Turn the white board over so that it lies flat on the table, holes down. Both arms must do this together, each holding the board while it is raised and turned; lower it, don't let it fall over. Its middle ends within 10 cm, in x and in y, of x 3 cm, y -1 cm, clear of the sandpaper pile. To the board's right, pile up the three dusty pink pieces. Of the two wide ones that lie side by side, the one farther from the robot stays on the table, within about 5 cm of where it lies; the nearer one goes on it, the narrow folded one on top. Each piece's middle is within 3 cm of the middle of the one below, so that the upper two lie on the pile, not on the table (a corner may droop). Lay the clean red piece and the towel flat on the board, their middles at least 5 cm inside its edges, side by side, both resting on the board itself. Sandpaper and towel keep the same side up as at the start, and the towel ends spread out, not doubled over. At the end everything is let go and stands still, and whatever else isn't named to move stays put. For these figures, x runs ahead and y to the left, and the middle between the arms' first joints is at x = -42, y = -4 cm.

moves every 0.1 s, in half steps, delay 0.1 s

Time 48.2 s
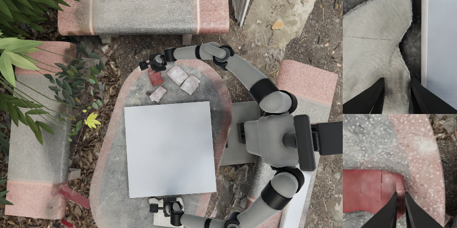C587 R474840329463591484465502594009e558741317 L493845141479598502501498600031e566744146

R503444504 L501466478
R512446499 L502468483
R513444493 L501466485
R500458504 L499472484
R505470507 L501478485e498478504
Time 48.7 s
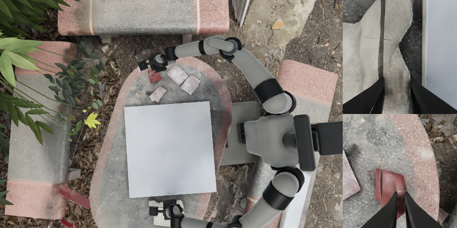C587 R474827326461591485465501594009e562731321 L493839140478598502501498600031e567740144

R510474503 L503480486e498478504
R511472501 L494474486
R501468503 L489472492
R506476506 L493478492
R508484506 L496482491
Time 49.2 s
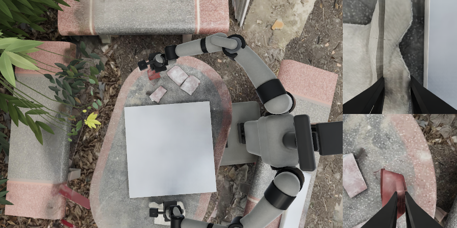C587 R475821325461591485465501594009e564727322 L494837138479598500501500600031e567737144

R508486506 L497482489
R505486507 L497482489
R506486506 L498482490
R506486506 L499484493
R506488506 L499484493
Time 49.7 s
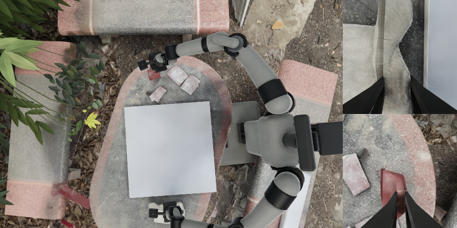C587 R475818324462591485465501594009e565726323 L493835138478598500501500600031e567737144

R505492507 L500486491e497484505
R507496508 L500488491e497486505
R507498508 L494486490
R507498508 L490486497
R506498510 L492488498
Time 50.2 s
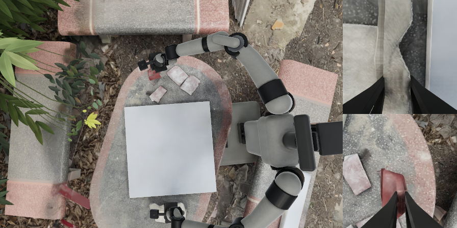C587 R475818324461591485465501594009e565725323 L495835137480598500500500600031e567735144

R505498507 L492488498
R505498507 L490488497
R504498509 L491488495
R505498507 L492488498
R505498507 L493488496
R505498507 L493488496
R505498507 L493488496
R505498507 L493488496
R503498506 L491486495
R502498505 L491488495
L493488496
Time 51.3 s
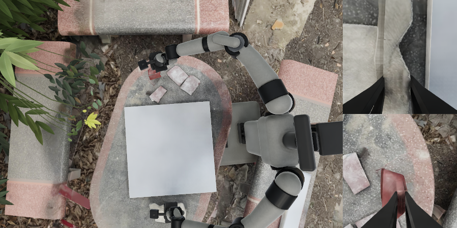C587 R476817325462591486466500594009e565724323 L495835137480598500500500600031e567735144

L493488496
L493488496
R514498460500492500492 L491486495
R526496417500484500492 L491488495
R529494389499480502492 L493488496
R526492391499480502492 L493488496
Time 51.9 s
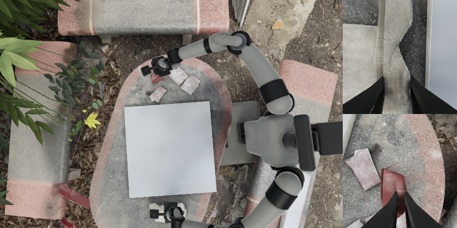C587 R480818315463592484460500591009e567723324 L495835137480598500500500600031e567735144

R527492397499480502492 L493488496
R527492401499480502492 L493488496
R528494395499480502492 L493488496
R528494392500480500492 L495490497
R528496388500480500492 L497494496
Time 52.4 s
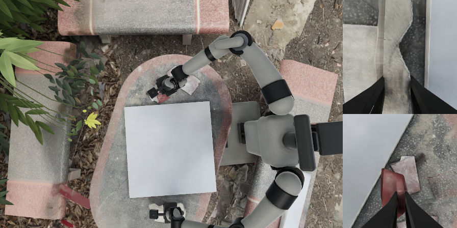C587 R488816290466591478445499583009e567721323 L494834137479598500500500600031e567735144

R530496384499480502492 L499498497
R532496388500480500492 L499498497
R534498389498478499492
R529496389498478499492e471522478
R532496388500480500492
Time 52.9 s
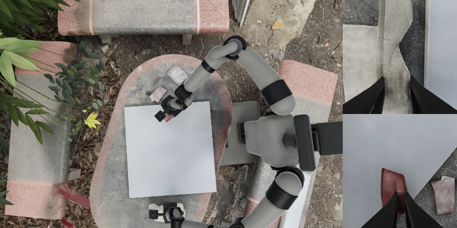C587 R496816263470591473431499573009e562723319 L494834137479598500500500600031e567735144

R512516413499484502492
R487530439496486503492
R465548488497492501492
R456550515
R452550522
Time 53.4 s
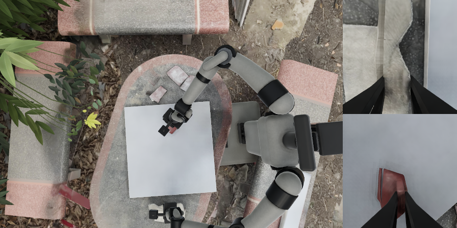C587 R497824251474592471423499564009e556730313 L494834137479598500500500600031e567735144

R458552519
R470554502
R479554498
R487540491
R493526487
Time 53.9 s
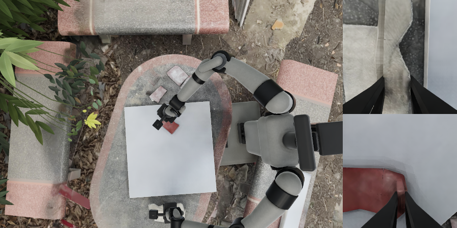C587 R490838257474592472423498564009e553738311 L494834137479598500500500600031e567735144

R490506485
R497506489
R498504490
R498504490
R499504493
R498504492
R498504492
R500504491
R500504491
R499504493
R499504493
R499504493
R499504493
R496500495498500499528
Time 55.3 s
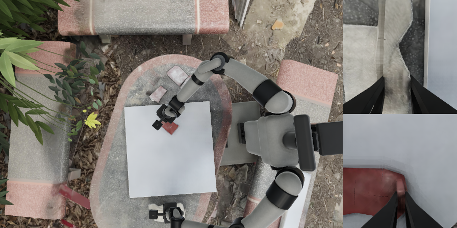C587 R489840256473592471423498564009e553739310 L494834137479598500500500600031e567734145

R491496500498500499528
R488460505498500499523 L505496532498516490490
R487424507498500499505 L511494565496532482490
R519424537505498496500 L510490592497544480490
R550448572513498493500 L507490603499546481490
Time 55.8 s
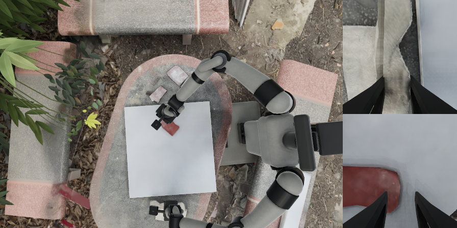C587 R488832257475592470423500564035e554735312 L495833143486599500512502599031e565733147

R586484593516498486500 L511492594496538482490
R599502595517500484500 L513494591495532484490
R596498592518498487500 L516498599498524490490
R591492589518498487500 L516498601499516493490
R590494591518498487500 L520502599498506495490
